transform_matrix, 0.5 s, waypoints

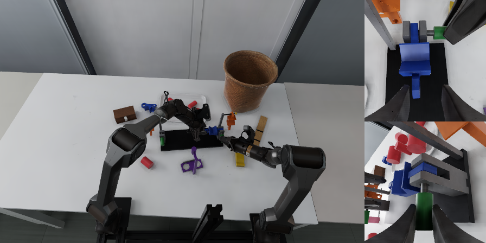R 354 -153 73, 56 71 -43, 13 -58 -80, 18. L 381 -58 103, 6 -61 -79, -100 -9 -1, 35. Camera -141 24 937, 56 2 -83, 6 -100 2
right matrix: 0.818 0.128 0.561 0.354 -0.396 -0.583 0.710 -0.153 0.418 -0.802 -0.426 0.073; gripper: 0.018
left matrix: 0.067 -0.996 0.065 0.381 -0.791 -0.093 -0.605 -0.058 0.609 -0.011 -0.793 0.103; gripper: 0.035

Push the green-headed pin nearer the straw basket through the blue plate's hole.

right matrix: 0.847 0.079 0.526 0.350 -0.386 -0.588 0.710 -0.152 0.365 -0.805 -0.468 0.074; gripper: 0.016
left matrix: 0.104 -0.990 0.097 0.396 -0.797 -0.141 -0.587 -0.046 0.595 -0.016 -0.804 0.098; gripper: 0.036
